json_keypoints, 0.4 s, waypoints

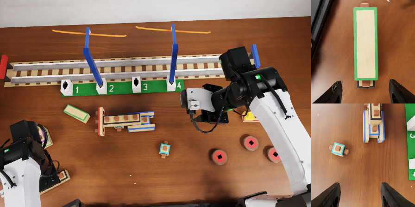R 273 -96 212, 3 55 -84, 100 3 6, 44. L 125 347 103, -11 20 -97, 89 46 -1, 50. Camera 29 22 899, 37 -1 -93, -4 -100 0
{"right": {"points": [268.5, -161.6, 312.8, 240.8, -96.9, 210.5, 304.4, -95.1, 214.2]}, "left": {"points": [138.4, 322.9, 219.4, 155.9, 363.4, 102.4, 93.6, 331.4, 103.0]}}

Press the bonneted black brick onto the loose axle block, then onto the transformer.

{"right": {"points": [268.5, -161.6, 312.7, 240.5, -96.9, 210.4, 304.7, -95.1, 214.3]}, "left": {"points": [140.5, 324.1, 221.2, 157.9, 367.1, 105.0, 94.7, 334.7, 105.2]}}
